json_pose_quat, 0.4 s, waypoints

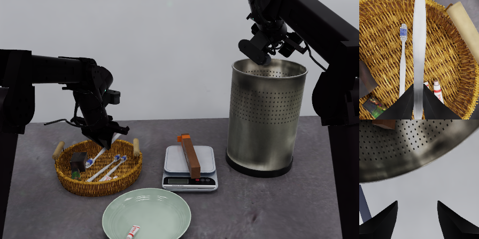R 526 -292 364, 73 -46 -50, 67 63 40, 45. L 459 179 100, 25 -13 -96, -46 -89 0, 9. Camera -327 3 545, 91 -3 -42, -3 -100 0
{"right": {"position": [0.526, -0.292, 0.364], "rotation": [0.498, 0.432, 0.751, -0.022], "gripper": 0.045}, "left": {"position": [0.459, 0.179, 0.100], "rotation": [0.033, 0.961, -0.236, 0.139], "gripper": 0.009}}

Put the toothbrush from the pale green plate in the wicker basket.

{"right": {"position": [0.525, -0.292, 0.364], "rotation": [0.497, 0.434, 0.751, -0.025], "gripper": 0.046}, "left": {"position": [0.464, 0.190, 0.043], "rotation": [0.021, 0.971, -0.211, 0.110], "gripper": 0.000}}
